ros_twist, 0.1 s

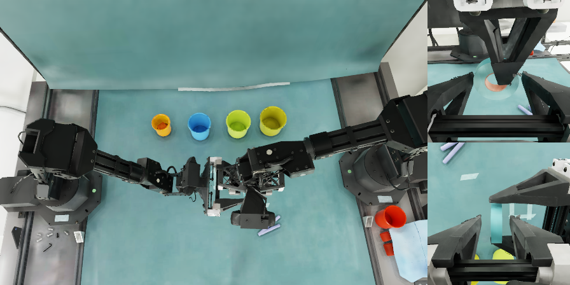R -57 -62 184, -2 1 -100, 9 100 1, 34. L -50 -54 160, -10 -99 1, -99 10 0, 58. Camera -240 20 976, 37 0 -93, -6 -100 -2

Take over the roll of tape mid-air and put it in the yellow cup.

right_twist: {linear: {x: 0.000, y: 0.000, z: 0.000}, angular: {x: 0.00, y: 0.00, z: 0.00}}
right_gripper: {position: 0.029}
left_twist: {linear: {x: 0.000, y: 0.000, z: 0.000}, angular: {x: 0.00, y: 0.00, z: 0.00}}
left_gripper: {position: 0.018}
